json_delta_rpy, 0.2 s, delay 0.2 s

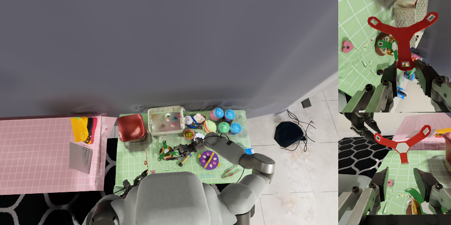R 273 13 174, -23 92 -32, 97 20 -11, 42. L 181 148 180, 74 -50 -45, 48 -8 87, 26. Camera 69 -4 1486, 36 0 -93, -4 -100 -1

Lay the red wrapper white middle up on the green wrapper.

{"right": {"grip": 0.41}, "left": {"position": {"x": 2.1, "y": -4.7, "z": 13.1}, "rotation": {"roll": -8.2, "pitch": 0.5, "yaw": 1.2}, "grip": 0.00}}
